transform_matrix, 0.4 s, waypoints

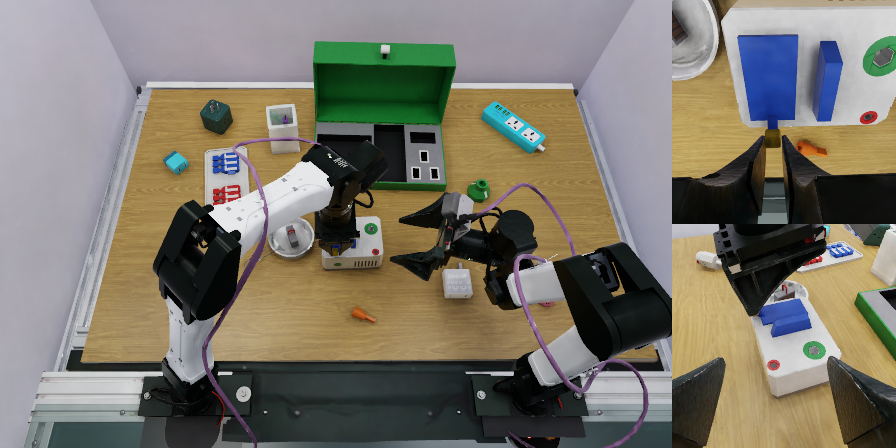R 259 -73 134, 25 97 1, 97 -25 0, 82. L 261 50 93, 18 1 -98, 4 -100 0, 12. Camera -172 50 947, 49 0 -87, 0 -100 0
right matrix: -0.001 0.969 0.247 0.259 -0.013 -0.247 0.969 -0.073 1.000 -0.002 0.012 0.134; gripper: 0.082
left matrix: 0.983 0.044 0.180 0.261 0.043 -0.999 0.012 0.050 0.180 -0.004 -0.984 0.093; gripper: 0.012

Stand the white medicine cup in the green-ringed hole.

right matrix: 0.001 0.969 0.247 0.259 -0.013 -0.247 0.969 -0.073 1.000 -0.004 0.013 0.134
left matrix: 0.982 0.100 0.162 0.249 0.100 -0.995 0.012 0.060 0.162 0.004 -0.987 0.133; gripper: 0.032
